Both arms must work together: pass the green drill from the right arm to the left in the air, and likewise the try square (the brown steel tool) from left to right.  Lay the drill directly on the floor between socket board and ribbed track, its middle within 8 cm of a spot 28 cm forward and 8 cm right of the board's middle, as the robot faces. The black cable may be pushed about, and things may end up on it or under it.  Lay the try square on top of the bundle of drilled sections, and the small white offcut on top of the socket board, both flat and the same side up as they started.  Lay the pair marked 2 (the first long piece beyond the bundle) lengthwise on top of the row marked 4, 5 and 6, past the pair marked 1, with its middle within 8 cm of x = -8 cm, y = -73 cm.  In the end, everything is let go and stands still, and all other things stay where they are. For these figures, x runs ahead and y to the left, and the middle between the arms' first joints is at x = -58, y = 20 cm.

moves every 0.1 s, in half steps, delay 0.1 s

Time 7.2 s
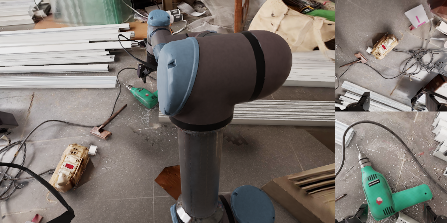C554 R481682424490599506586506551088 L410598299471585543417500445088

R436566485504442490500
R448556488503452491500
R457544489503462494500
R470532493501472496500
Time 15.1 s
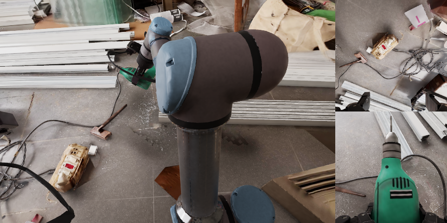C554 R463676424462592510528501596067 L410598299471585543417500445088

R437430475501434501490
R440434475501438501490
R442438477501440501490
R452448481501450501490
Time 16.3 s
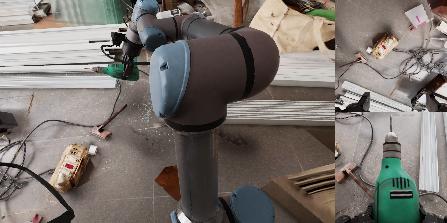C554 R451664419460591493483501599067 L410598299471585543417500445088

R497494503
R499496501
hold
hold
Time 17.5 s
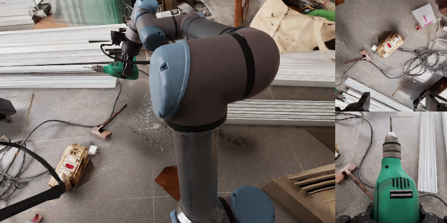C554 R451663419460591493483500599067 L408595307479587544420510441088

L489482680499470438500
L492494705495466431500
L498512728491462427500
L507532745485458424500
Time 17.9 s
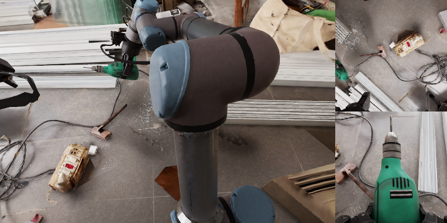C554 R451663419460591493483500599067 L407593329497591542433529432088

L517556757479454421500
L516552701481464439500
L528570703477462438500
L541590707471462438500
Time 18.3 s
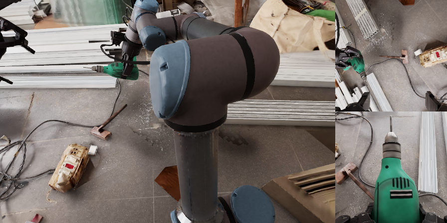C554 R451663419460591493483500599067 L408599357518592536457540419088

L555616721465458435500
L549598676471466449500
L560616676465464449500
L570632672461464451500
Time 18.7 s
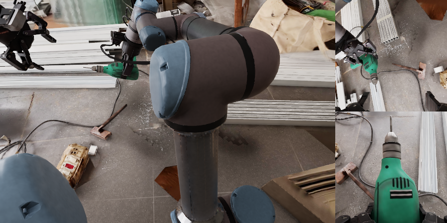C554 R451663419460591493483500599067 L414610381535589529480537409088

L584650674456462448500
L594664670451460450500
L599668656451462452500
L599662633453466460500
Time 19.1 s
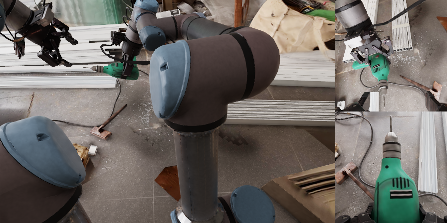C554 R451663419460591493483500599067 L423628401549585520501522402088

L590646608459472465500
L577622584464478474500
L559590557474484480500
L539558535483490489500
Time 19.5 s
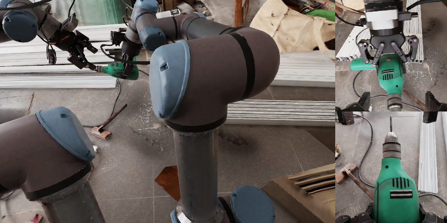C554 R451663419460591493483500599067 L433644414559580512514504401088

L523534520490494493500
L513518510496496496500
L507510504
L504506504
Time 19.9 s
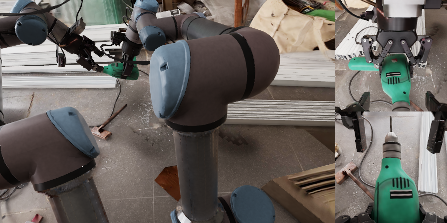C554 R451663419460591493483500599067 L436648416561579511517500401088

L503504503
hold
hold
hold
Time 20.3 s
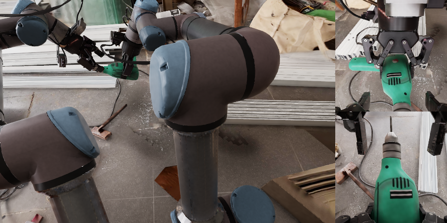C554 R451663419460591493483500599067 L436649416561578511518500402088

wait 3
L507508499
L513516498
L518524498
L524526498
L521520498
L520520500
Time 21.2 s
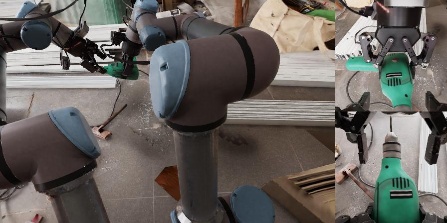C554 R451663419460591493483500599067 L439652416561579511517500402088

L520518500
L518518501
L516514501
L516512501
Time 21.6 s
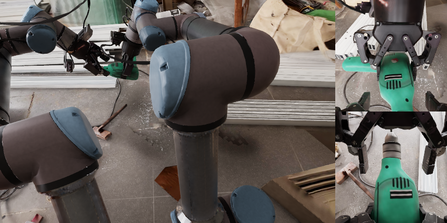C554 R451663419460591493483500599067 L441655417561579511517500402088

L513510501
L513510501
L513510501
L511508500
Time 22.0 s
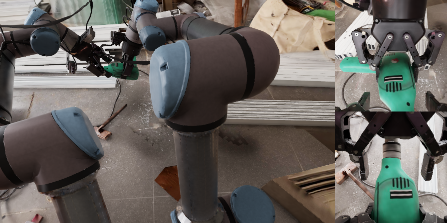C554 R451663419460591493483500599067 L442657417561579511517500402088

L510506501
L508506500
L508504500
L508504500
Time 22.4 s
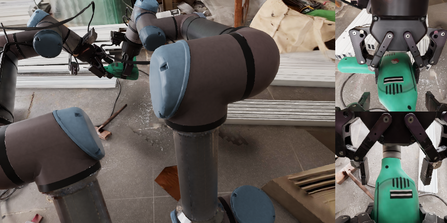C554 R451663419460591493483500599067 L443659417561579511517500402088

L507502501
L506502500
L506502500
L506502500
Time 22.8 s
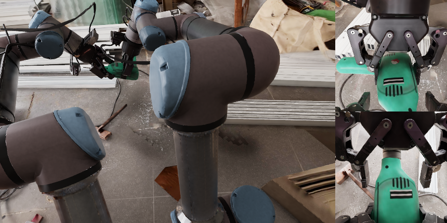C554 R451663419460591493483500599067 L444660417561579511517500402088

L506502500
L506502500
L506502500
L506502500
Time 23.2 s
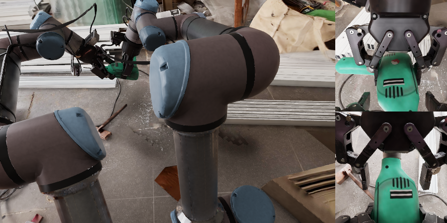C554 R451663419460591493483500599067 L445660417561578511517500402088

L506502500
L504502499
L504502499
L504502499
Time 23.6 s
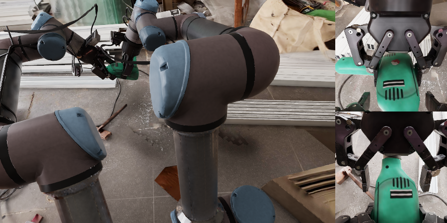C554 R451663419460591493483500599067 L445661417561578511517500402088

hold
L503500500500500500460
L501498499500500500460
L500498500500500500460
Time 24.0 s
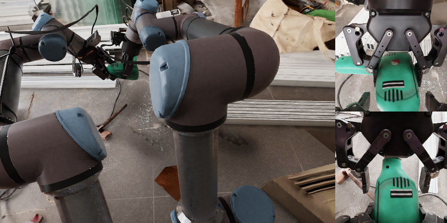C554 R451663419460591493483500599067 L446661417561578511517500402088

hold
L500496500500500500460
L500496500500500500460
L501498499500500500460
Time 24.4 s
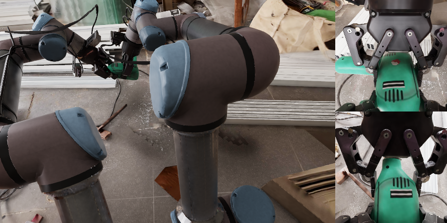C554 R451663419460591493483500599067 L446661417561579511517500402063

L501498499500500500460
L501498499500500500460
hold
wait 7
R500500500500500500521
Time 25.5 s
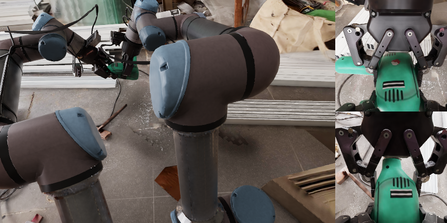C554 R451663419460591493483500599067 L446661417561579511517500402063

R500500500500500500521
R500500500500500500521
R500500500500500500521
R500500500500500500520
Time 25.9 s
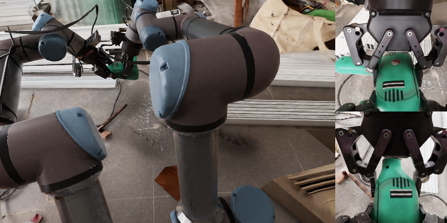C554 R450663419460591493483500599083 L446662417561579510517500402063

R501504499499500499505 L500496500
R501504499 L500496500
R501504499 L499496501
R501504499 L500496503
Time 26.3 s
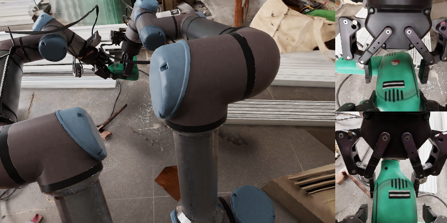C554 R451663419460591493483500599088 L446662417561579510517499402063

R501504499 L500494503
L500496503
L499496501
hold
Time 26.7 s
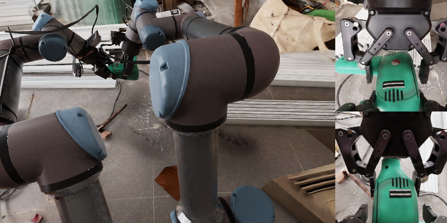C554 R451663419460591493483500599088 L446661417561579511517500402063

R507484501
R514466503
R531432505
R550400509
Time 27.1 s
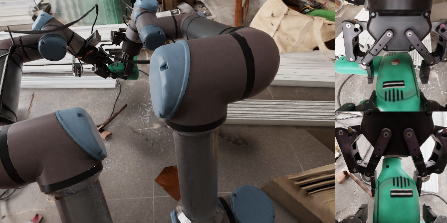C554 R452662419460592492483501599088 L446661417561579511517500402063

R574380510
R593370510
R603376509
R606384506
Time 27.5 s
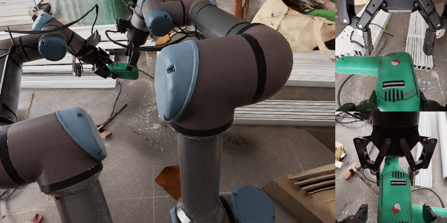C554 R461648420460592492483501599088 L446661417561579511517500402063

R593404505
R581422503
R555446501
R535464501
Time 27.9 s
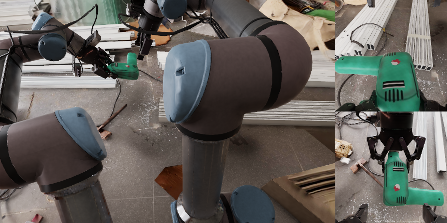C554 R471637421460592492483501599088 L446661417561579511517500402063

R520478500
R510486501
R504490501
R503492500
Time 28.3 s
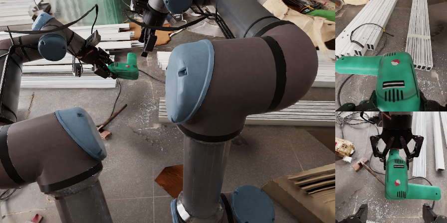C554 R474635421460591492483501599088 L446661417561579511517500402063

R501494501
hold
hold
hold
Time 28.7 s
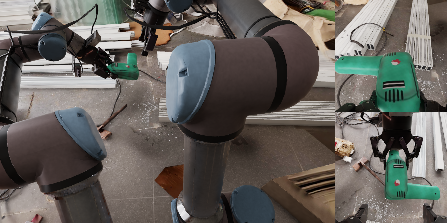C554 R474635421460591493483500599088 L446661417561579511517500402063

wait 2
L472516497499502501490
L395556484500506503490
L293608460499510504490
L306604461499510504490
L238640428500514503490
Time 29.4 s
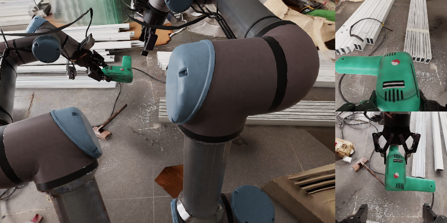C554 R474634421460591493483500599088 L431668415560579509515500401063

L298608440499510501490
L259630409500514500490
L317600427499510499490
L302610410500512497490
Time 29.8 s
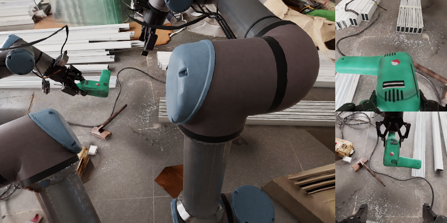C554 R474634421460591493483500599088 L404682406560580506510500400063

L331594416500510494490
L376572435501508496490
L417548456500506497490
L457528475
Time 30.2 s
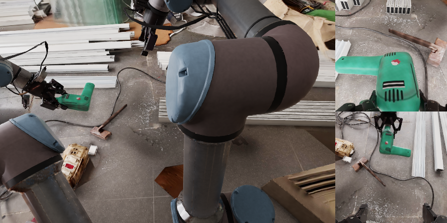C554 R474635421460591493483500599088 L386692398561579504506500400063

L479516488
L490510493
L494508497
L497506497
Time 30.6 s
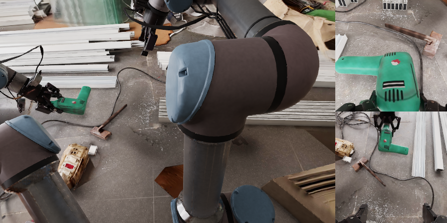C554 R474635421460591493483500599088 L383694396561579503505500400063

hold
hold
hold
hold
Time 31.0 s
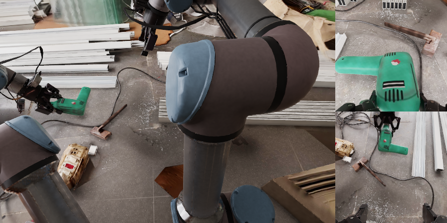C554 R474635421460591493483500599088 L383694396562579503505500400063

L501508501
L501520501
L501530501
L501540501
L501544501
L503546500
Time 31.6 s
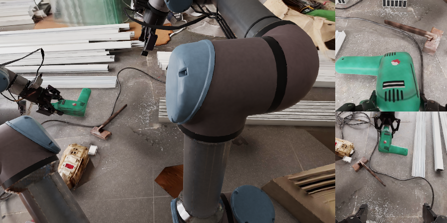C554 R474635421460591493483500599088 L383698396561579503505500400063

L503544500
L503542500
L501534501
L501530501
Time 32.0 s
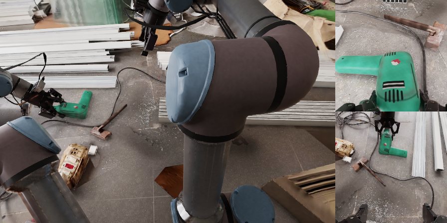C554 R474635421460591493483500599088 L383702396561579503505500400063

L503526500
L503522500
L503516497500500500525
L503512497500500500525
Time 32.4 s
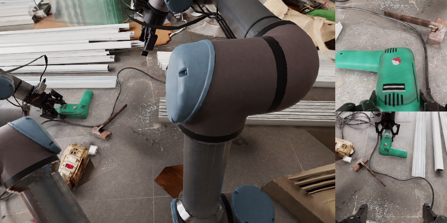C554 R474635421460591493483500599088 L383705396561579503505500400063

L503508497499500499525
L501506499499500499525
L501504499500500500525
L501504499500500500511
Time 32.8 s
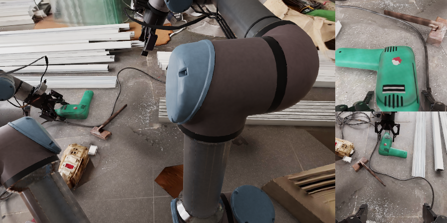C554 R474635421460591493483500599088 L383706396562579503505500400088

L500502500
L500502500
hold
hold
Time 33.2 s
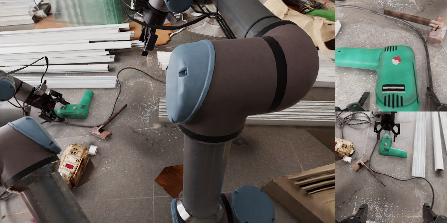C554 R474635421460591493483500599088 L383706396562579503505500400088

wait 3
L497484500
L492470500
L483436500
L475404500
L473378499
L479362499
